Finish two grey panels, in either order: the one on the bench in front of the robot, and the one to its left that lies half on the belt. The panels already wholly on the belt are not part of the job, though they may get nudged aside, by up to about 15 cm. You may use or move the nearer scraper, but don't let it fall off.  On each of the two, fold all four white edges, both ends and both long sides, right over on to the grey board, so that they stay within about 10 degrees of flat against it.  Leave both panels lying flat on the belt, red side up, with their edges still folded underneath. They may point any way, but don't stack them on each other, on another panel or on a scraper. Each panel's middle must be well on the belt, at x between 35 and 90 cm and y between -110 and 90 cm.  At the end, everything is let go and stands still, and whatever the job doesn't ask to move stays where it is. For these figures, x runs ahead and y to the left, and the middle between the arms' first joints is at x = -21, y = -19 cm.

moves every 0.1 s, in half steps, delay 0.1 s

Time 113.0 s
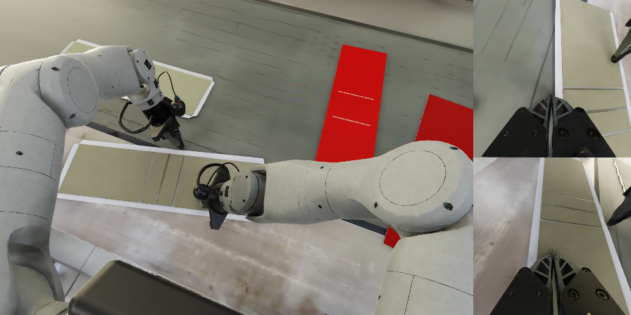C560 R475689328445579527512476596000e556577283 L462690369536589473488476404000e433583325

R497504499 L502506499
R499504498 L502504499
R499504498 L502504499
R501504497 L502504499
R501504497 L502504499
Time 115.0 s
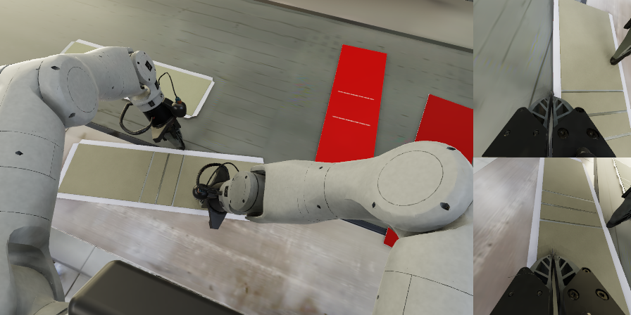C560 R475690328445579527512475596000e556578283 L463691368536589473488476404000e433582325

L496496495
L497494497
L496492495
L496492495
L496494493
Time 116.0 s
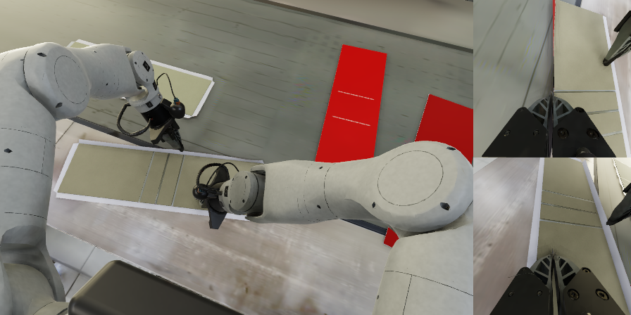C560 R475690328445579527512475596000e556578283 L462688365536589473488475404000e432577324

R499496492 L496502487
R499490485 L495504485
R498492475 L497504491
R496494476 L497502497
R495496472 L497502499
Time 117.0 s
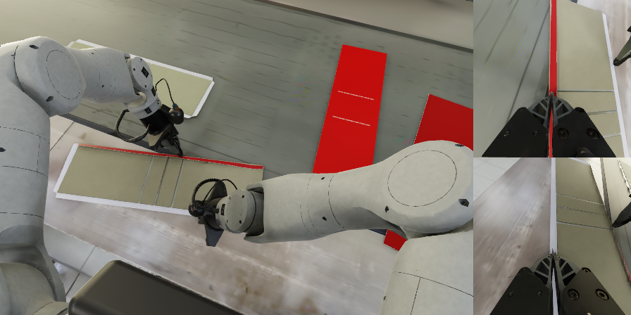C560 R473689317445579527512476596000e558576282 L462689361536589473488476404000e431575324

R499500492 L497504499
R500502494 L497508497
R500504494 L497508497
R499506496 L497504497
R500502506 L497502499
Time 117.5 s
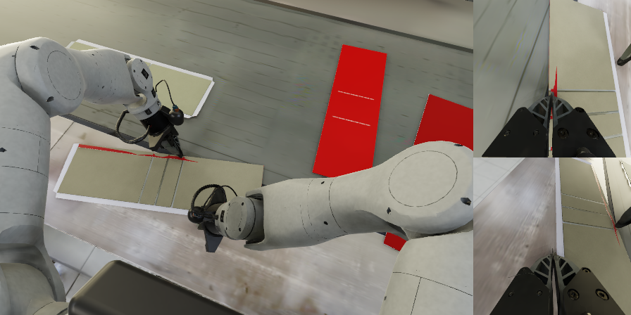C560 R473690315445579527512476596000e558576282 L462690361536589473488476404000e431575324

R500500513 L497502499
R502498512 L497502497
R501498508 L497502497
R501498510 L497502499
R501498510 L497502499
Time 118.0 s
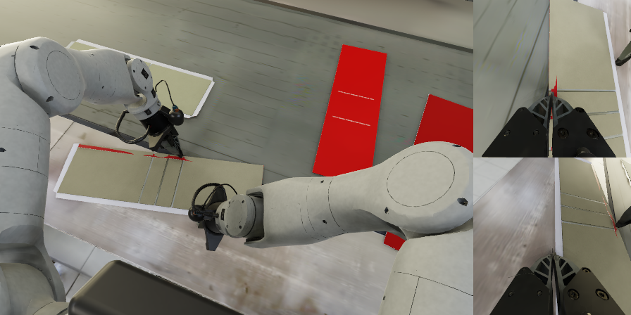C560 R473690316445579526512476596000e558577282 L462690361536589473488476404000e431575324

R502494512
R501492510 L497502497
R502490512
R502486514
R503486516
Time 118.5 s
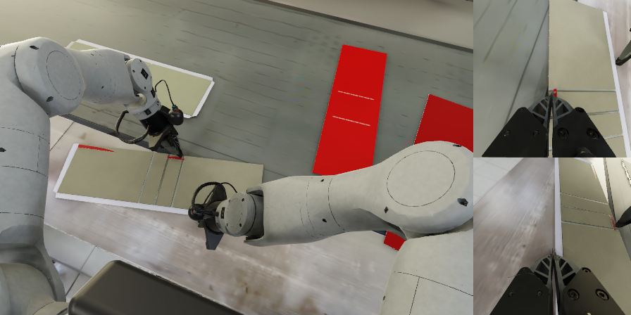C560 R473690316445579526511477597000e558576282 L462690361536589473488476404000e431575324

R503486516
R502488518
R502488520
R504490524
R504492524
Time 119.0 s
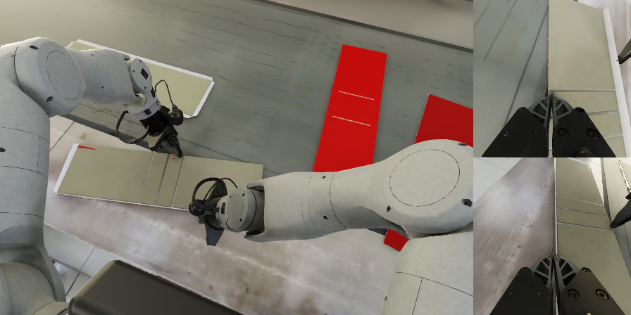C560 R474688318445579526512476596000e558575282 L462690361536589473488476404000e431575324

R502496527
R499498523
R499502517
R497506511
R499506509 L500492500
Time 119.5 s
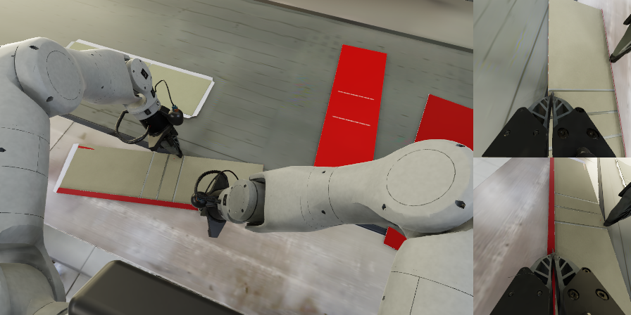C560 R475688323445579527512476596000e557576282 L461690361536589473488476404000e431575324

R500504506 L500484500
R499502504 L501480502
L505480509
L506480511
R500502500 L503478509
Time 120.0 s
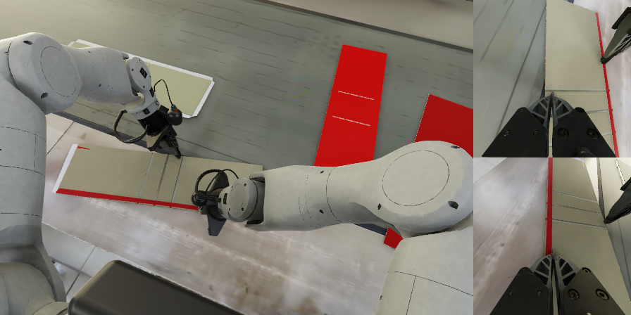C560 R474690324445579527512475596000e557577282 L461688360536589472488475404000e430573324

L503478509
L503480509
L506482511
L505482509
L505484509
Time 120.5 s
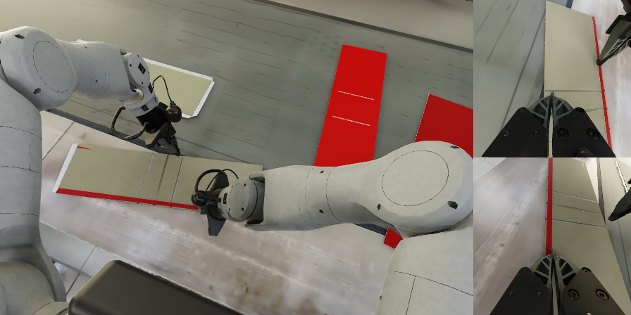C560 R474690324445579527512475596000e557577282 L461685360536589472488475404000e430570323

L503484509
L503486509
L505486509
L505486509
L505486509
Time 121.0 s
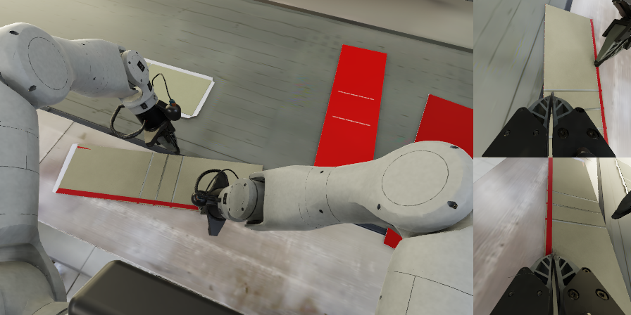C560 R474690324445579527512475596000e557577282 L461683360536589472488475404000e430569323

L503488509
L503488509
L503486509
L505486509
L505486509
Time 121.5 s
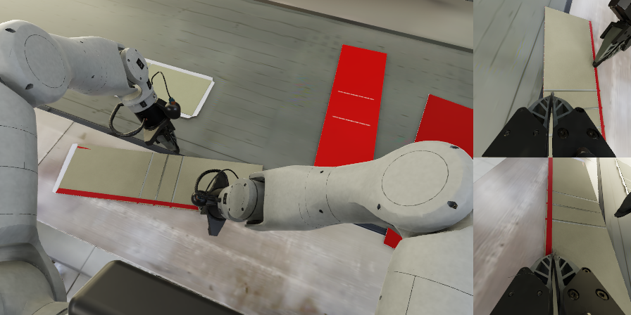C560 R474690324445579527512475596000e557577282 L461682360536589472488475404000e429568323

L504488507
L503488509
L503488509
L503490509
L505492509
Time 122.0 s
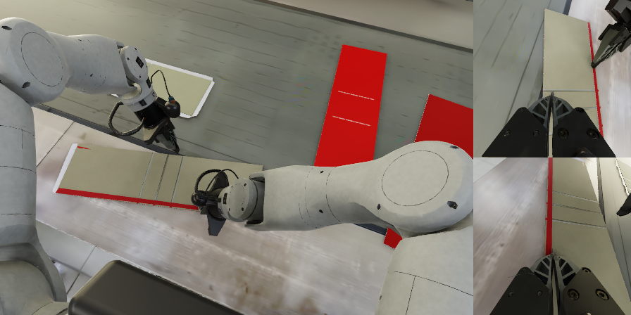C560 R474690324445579527512475596000e557577282 L461681360536589472487475404000e429567322

L505492509
L505492509
L504494507
L504496505
L503498503
hold
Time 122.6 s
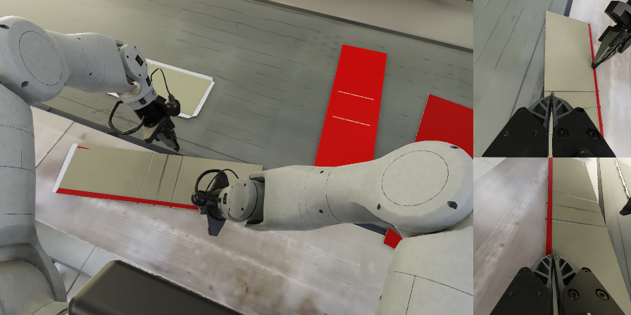C560 R474690324445579527512475596000e557577282 L461680361536589472488475404000e429566322

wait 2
L492500503500496500500e497498499
L470500506500484500500e486494496
L435500509498470501500e472488492
L402500509496454501500e458484487
L377500511498440501500e446480482
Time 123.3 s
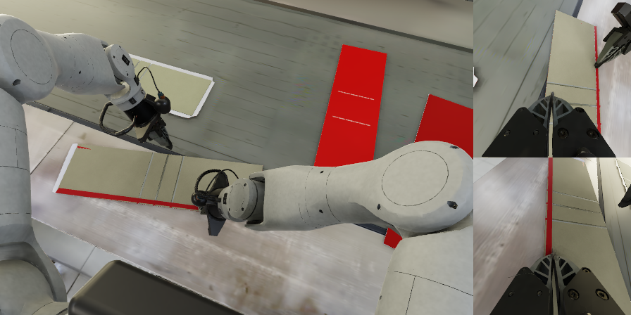C560 R474690324445579527512475596000e557577282 L456680362539589477498475403000e427565322

L353500506497430499500e437480476
L335502498497422499500e432482472
L320506485498416501500e431482468
L317510468499414503500e431484464
L318514453499414503500e435490462
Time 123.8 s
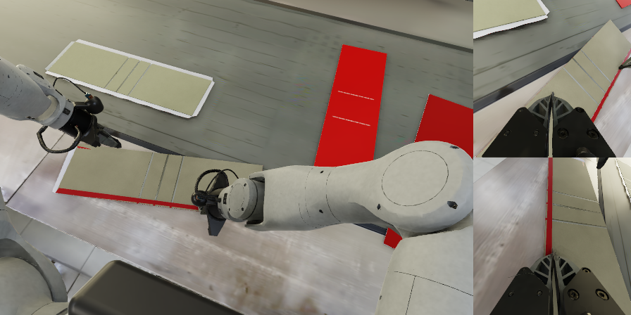C560 R474690324445579527512475596000e557577282 L415680363546588508563474426000e410561315

L330516438498418501500e439494463
L348518430497428503500e447498467
L374516430497440503500e456500470
L409514440497454503500e469502476
L444510459496472501500e480502485
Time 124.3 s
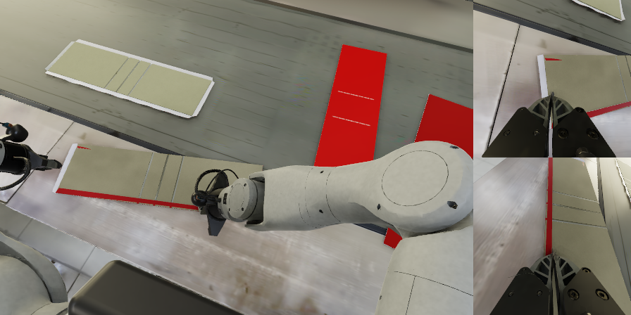C560 R474690324445579527512475596000e557577282 L377684349530590533595476479000e398559307

L481504481498490501500e492502494
L496500495
hold
hold
hold
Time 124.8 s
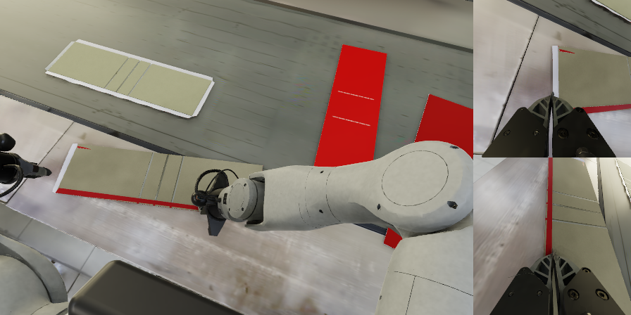C560 R474690324445579527512475596000e557577282 L373685345527590534596476487000e396560306

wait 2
L499506498
L499510498
L500514500
L500512500
L501510497
L501510497
L502510499
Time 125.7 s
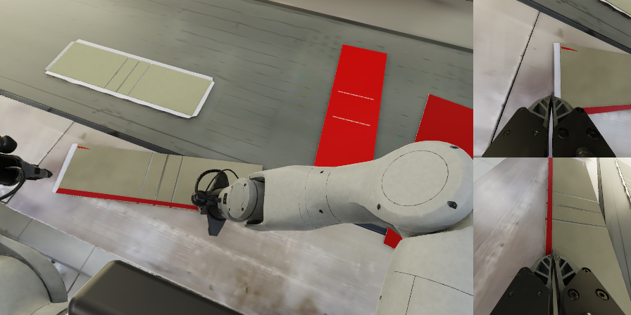C560 R474690324445579527512475596000e557577282 L373687345527590534596476487000e395561306

L500510500
L500508500
L500508500
L500508500
L501508497
